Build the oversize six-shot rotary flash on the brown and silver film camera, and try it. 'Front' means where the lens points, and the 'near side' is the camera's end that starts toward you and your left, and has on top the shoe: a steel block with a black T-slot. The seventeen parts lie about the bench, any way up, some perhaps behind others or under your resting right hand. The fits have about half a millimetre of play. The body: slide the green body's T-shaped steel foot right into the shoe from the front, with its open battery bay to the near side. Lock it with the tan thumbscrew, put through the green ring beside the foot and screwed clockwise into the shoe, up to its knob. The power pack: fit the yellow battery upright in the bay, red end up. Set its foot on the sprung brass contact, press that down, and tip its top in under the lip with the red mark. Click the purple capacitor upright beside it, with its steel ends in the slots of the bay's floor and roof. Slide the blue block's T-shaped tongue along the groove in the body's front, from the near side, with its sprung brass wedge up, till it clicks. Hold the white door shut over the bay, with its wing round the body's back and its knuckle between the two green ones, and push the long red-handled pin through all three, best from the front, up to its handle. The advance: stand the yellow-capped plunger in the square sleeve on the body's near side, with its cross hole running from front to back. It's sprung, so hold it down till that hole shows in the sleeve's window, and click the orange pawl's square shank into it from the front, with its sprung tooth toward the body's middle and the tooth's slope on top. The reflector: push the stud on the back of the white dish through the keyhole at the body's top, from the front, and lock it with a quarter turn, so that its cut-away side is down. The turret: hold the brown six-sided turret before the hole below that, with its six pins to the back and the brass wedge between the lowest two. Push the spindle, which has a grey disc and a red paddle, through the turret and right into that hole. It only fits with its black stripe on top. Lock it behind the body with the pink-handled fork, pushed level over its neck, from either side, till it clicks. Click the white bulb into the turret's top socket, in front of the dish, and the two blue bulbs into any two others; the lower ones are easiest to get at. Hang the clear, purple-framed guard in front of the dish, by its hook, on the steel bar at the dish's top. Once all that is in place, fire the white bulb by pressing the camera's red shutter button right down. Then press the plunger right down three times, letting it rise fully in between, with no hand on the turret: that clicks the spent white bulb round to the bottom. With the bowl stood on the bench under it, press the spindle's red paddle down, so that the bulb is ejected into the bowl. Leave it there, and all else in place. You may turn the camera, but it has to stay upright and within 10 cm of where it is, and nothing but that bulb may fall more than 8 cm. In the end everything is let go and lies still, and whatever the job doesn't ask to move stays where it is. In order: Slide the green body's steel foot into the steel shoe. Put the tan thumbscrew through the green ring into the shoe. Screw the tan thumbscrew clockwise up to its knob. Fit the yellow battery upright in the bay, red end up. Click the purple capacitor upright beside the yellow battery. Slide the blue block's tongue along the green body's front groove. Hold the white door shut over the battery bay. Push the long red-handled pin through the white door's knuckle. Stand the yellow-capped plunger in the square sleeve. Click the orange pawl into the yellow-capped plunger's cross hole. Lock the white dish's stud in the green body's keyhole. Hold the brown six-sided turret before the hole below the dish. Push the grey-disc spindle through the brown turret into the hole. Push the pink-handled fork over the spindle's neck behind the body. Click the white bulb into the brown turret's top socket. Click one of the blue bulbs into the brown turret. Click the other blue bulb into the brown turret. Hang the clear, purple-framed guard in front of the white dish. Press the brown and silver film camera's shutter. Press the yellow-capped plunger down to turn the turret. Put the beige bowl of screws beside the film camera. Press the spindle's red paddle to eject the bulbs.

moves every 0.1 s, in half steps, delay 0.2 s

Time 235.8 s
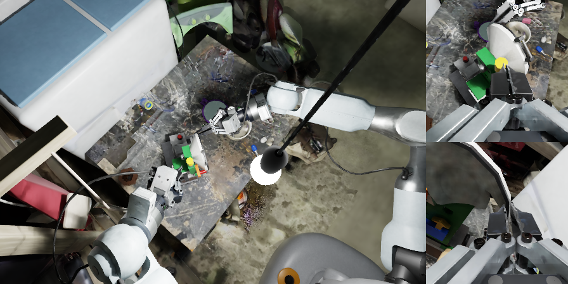C571 R480706329411531468456454578005e629665317 L474683295528567569593500463000e505644170

R496522507464500488496
R496514504479500494496
R496512502481500494496
R497514500477500492496
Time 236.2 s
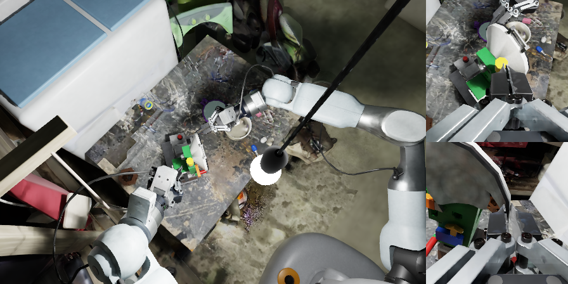C571 R480709330412530462454473585005e625668318 L474683295528567569593500463000e505644170

R497516503477500492496
R497516500477500492496
R497516500477500492496
R497516500477500492496
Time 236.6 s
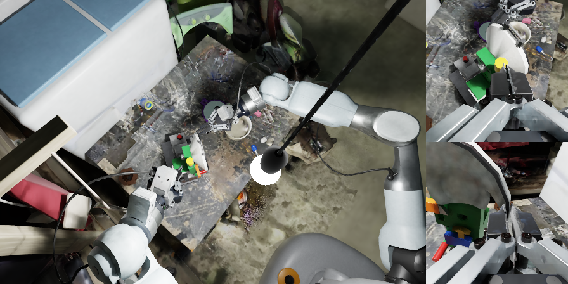C571 R480712330414528458453490588005e622671318 L474683295528567569593500463000e505644170

R497510500486500495496
R497504500
hold
hold
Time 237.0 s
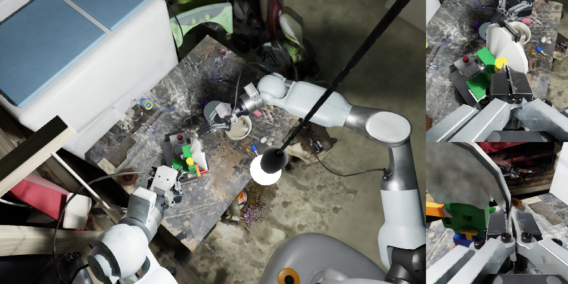C571 R480713330415526455453501588005e619673319 L474683295528567569593500463000e505644170

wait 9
R499502499500500500515
R499502499500500500515
R499500499500500500512
R500498503501500501505
R502500504
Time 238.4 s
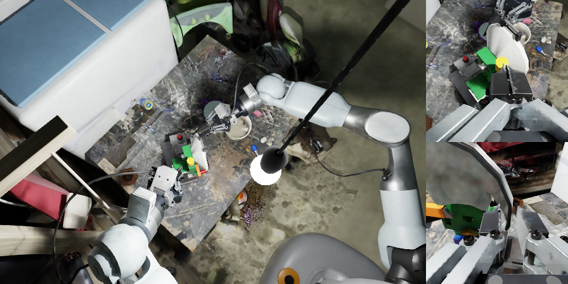C571 R479714329415526454453501588017e619673319 L474683295528567569593500463000e505644170

R502500504
R503500506
R503498506
R503498506
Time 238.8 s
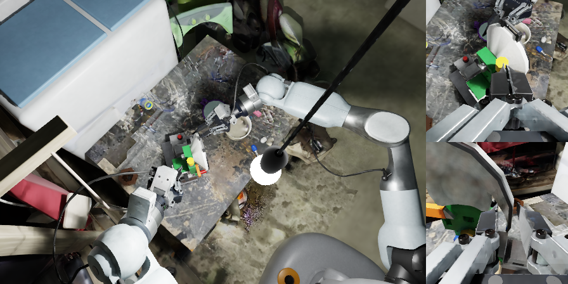C571 R479714330415526454453500588018e619673319 L474683295528567569593500463000e505644170

R502498504
R502500504
R502498504
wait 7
L499504501e499502501
L492510512503496500500e497504503
L485520525506492500500e496508507
L478532535506490500500e495514511
L470544543507488501500e492520517
L463550551510484501500e492522517
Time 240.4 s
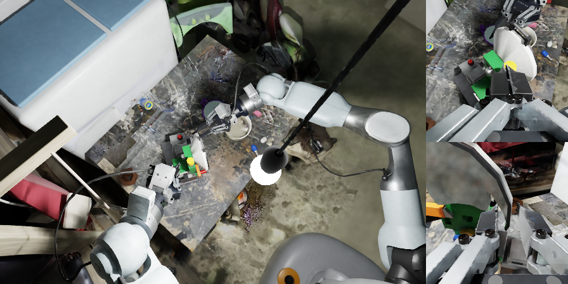C571 R479714330415526454453500588018e619673319 L471685300524564573595502468000e504646171

L456558552511480500500e492524517
L451566555510476498500e489528520
L445574553510472498500e491532522
L439578547510468498500e491532522
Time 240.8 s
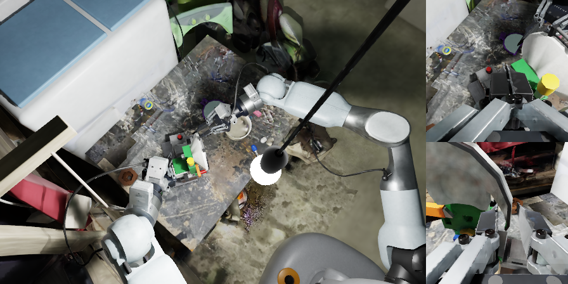C571 R479714330415526454453500588018e619673319 L462695311512558581598504482000e503650175

L435586537508464497500e491532522
L432594529507462496500e492536523
L428602515504460496500e492538523
L426608502501458496500e492538523
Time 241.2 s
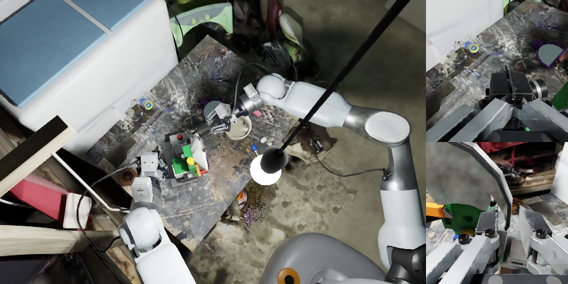C571 R479714330415526454453500588018e619673319 L447710320491551585600503509000e501657179

L430612487500458494500e494538521
L436614475498458493500e495536520
L441614461496456493500e496536519
L449612452491458495500e498532517
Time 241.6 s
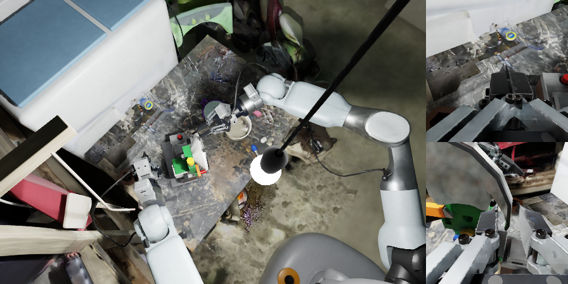C571 R479714330415526454453500588018e619673319 L431731318466551579592499540000e500664184

L460606446490464493500e498530517
L467596444491468495500e499528513
L473582444491470495500e499524510
L484570452491476495500e499520510
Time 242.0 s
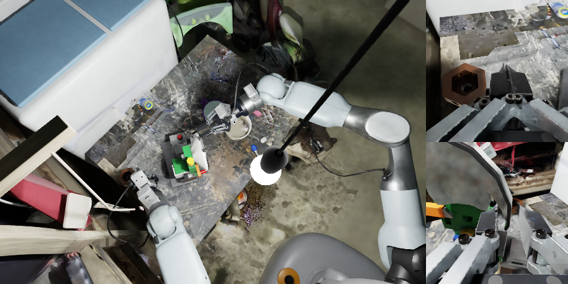C571 R479714330415526454453500588018e619673319 L421752308447556564577499564000e499670187

L492550465494484497500e499514507
L495530479496490499500e500508503
L498516490e500504503
L501504499
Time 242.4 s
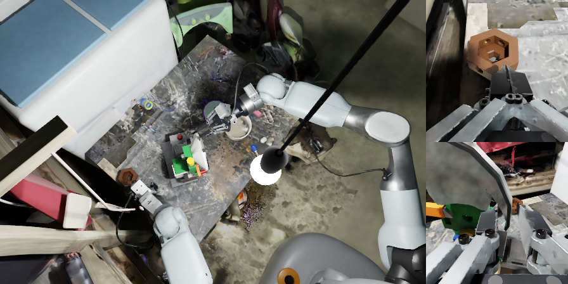C571 R479714330415526454453500588018e619673319 L418762300441560554567500574000e499673188

hold
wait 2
L499500499500500500540
L500500500500500500540
L500500500500500500540
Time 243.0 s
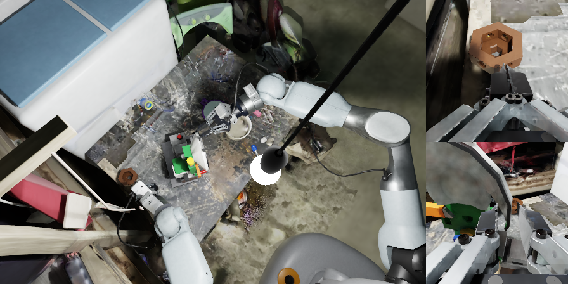C571 R479714330415526454453500588018e619673319 L418763300441561553567500574005e499673188

L500500500500500500540
L500500500500500500540
L500500500500500500534
L500500500500500500520
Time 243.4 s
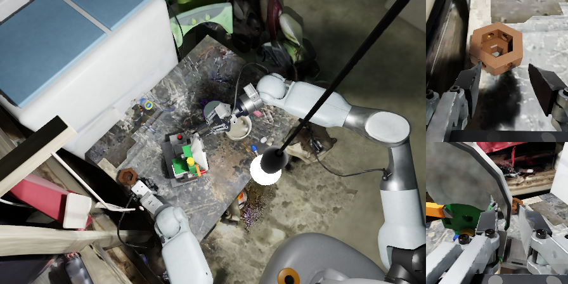C571 R479714330415526454453500588018e619673319 L418763300441561553567500574061e499673188

L500500500500500500508
hold
hold
hold
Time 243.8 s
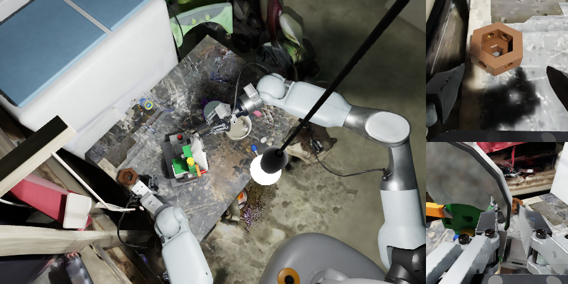C571 R479714330415526454453500588018e619673319 L418763300441561553567500574081e499674189

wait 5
L487508505
L475518509
L466526510
L465524511e489564500
L467522515e492570503
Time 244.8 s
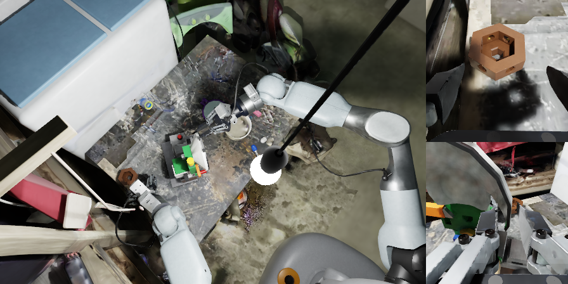C571 R479714330415526454453500588018e619673319 L415766302441561553567500574081e499679190

L468524517
L478514515
L486506509
L490502502
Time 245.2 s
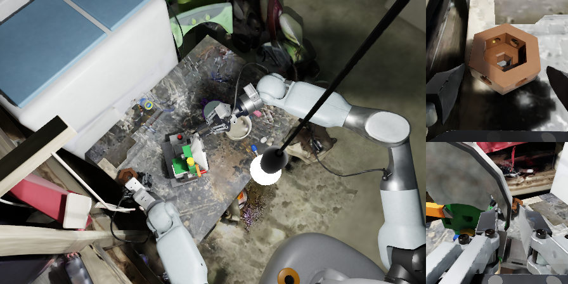C571 R479714330415526454453500588018e619673319 L410771305441561553567500574081e499689193

L496504499
L500502500501500499460
L501502501500500500460
L500502500500500500460
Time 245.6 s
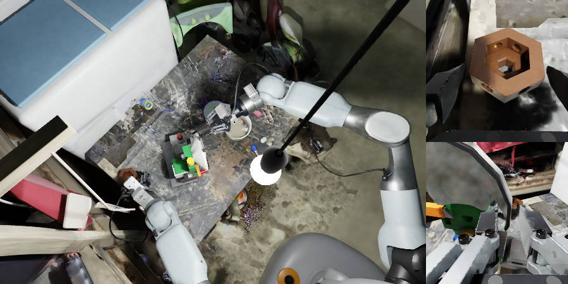C571 R479714330415526454453500588018e619673319 L409770305441560554567500574071e500691194

L499502499500500500460
L499502499500500500460
L499502499500500500460
L500490497
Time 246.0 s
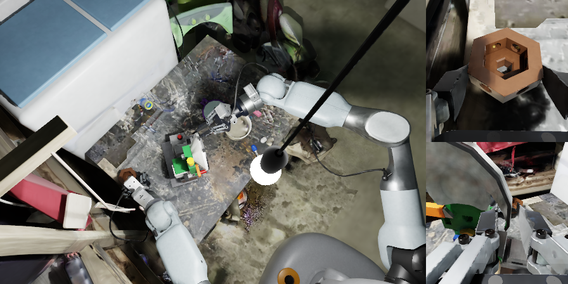C571 R479714330415526454453500588018e619673319 L409770305441560554567500574069e499691194

L501478499
L500462500e491486483
L499452501e490486482
L499470501
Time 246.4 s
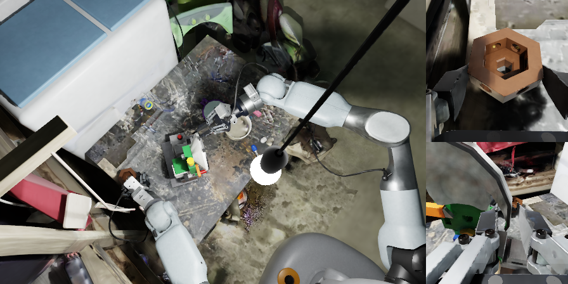C571 R479714330415526454453500588018e619673319 L409767305441561553568501574069e499690193

L500486503
hold
hold
L510478510492510509490
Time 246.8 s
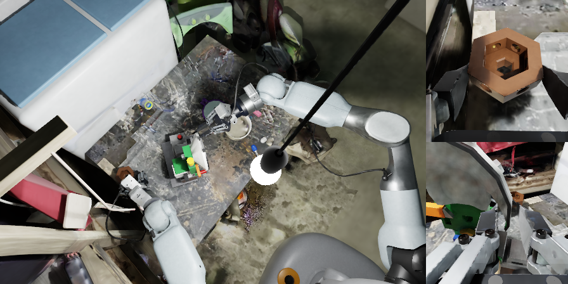C571 R479714330415526454453500588018e619673319 L409763305441561553568502573069e498686191

L518458519484522518490
L523446522482526522490
L522454515482526522490
L526466508479526522490e497470486
L526468505479526522490e495472485
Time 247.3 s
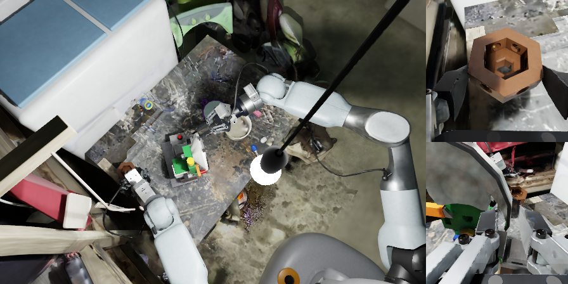C571 R479714330415526454453500588018e619673319 L413755309442559556577518561069e499681191

L529470508482526519490
L527468503481526520490
L524472498479526522490
L527476498481526523490e498472482
